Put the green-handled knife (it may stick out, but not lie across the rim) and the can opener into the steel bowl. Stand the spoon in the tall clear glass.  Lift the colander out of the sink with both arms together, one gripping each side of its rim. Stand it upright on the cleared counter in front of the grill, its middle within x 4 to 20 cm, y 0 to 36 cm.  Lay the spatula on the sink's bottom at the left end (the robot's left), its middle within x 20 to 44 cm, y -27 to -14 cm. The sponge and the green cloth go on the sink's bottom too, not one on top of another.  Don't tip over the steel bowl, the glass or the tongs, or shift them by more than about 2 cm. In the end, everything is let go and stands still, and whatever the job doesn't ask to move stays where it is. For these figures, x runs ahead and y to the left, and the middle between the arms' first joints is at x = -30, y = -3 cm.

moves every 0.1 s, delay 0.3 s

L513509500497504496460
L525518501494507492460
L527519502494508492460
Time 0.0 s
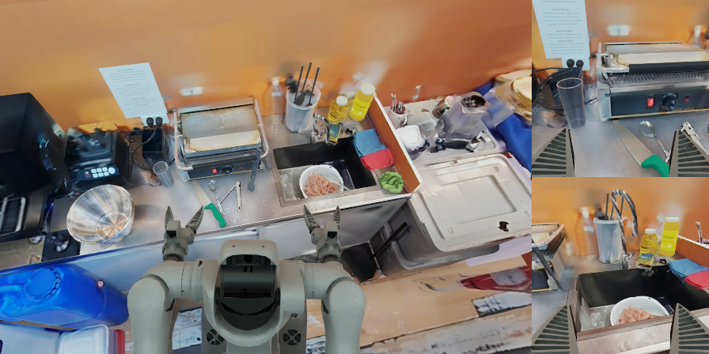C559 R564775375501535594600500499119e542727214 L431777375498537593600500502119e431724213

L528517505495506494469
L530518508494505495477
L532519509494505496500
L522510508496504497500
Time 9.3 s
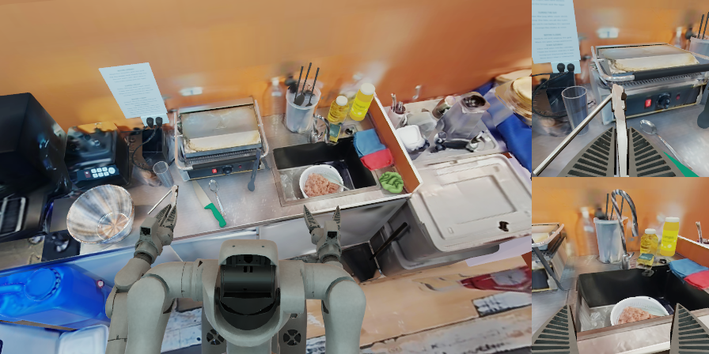C559 R564775375501535594600500499119e542727214 L418769371513541590599499486013e418710211

L476497488e495483499
L477498490497501499490e490484501
L470496489495501499490
L465498488494500499490
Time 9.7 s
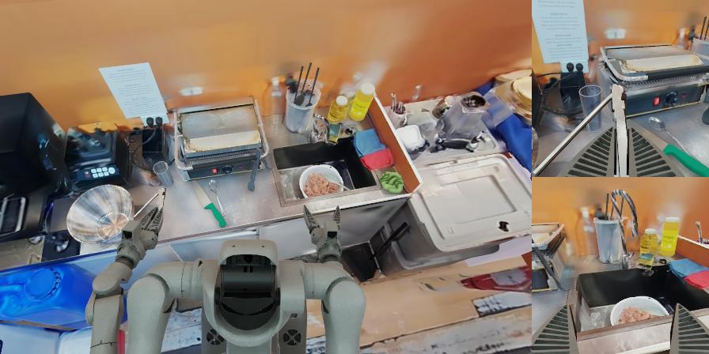C559 R564775375501535594600500499119e542727214 L407766366515542590599498485013e417704211

L477501491495500499490
L476502493494500499490
L469500492493501498490
L464501492491500498490
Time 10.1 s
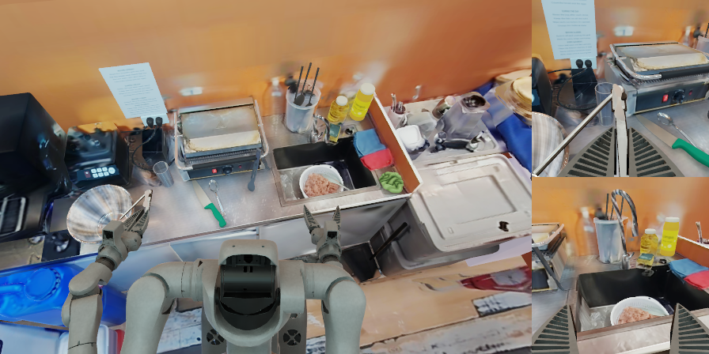C559 R564775375501535594600500499119e542727214 L395763363516546588599496484013e412698212

L476502494493500499490
L476504496492500499490
L468503497489499498490
L464504498487499498490
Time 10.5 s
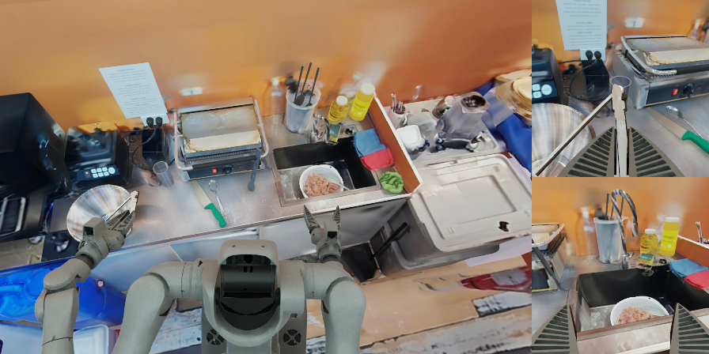C559 R564775375501535594600500499119e542727214 L384761361517553583599493484013e404692216

L480506498491500498490
L480509502488499498490
L471509505484498497490
L477509505487498498490
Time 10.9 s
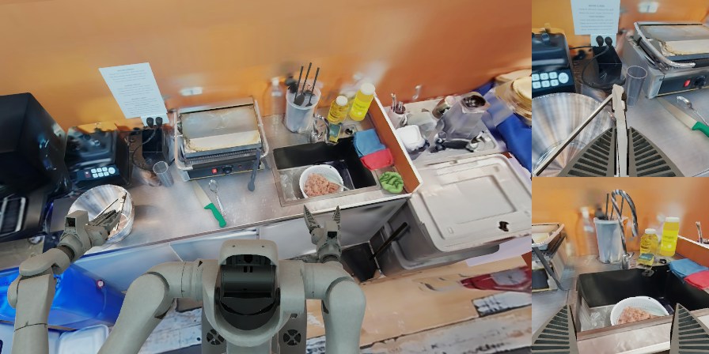C559 R564775375501535594600500499119e542727214 L372761361517563576599490487013e394685224

L478512505486498498490
L470511506482497498490
L479511505486499498490
L492524501491500498490
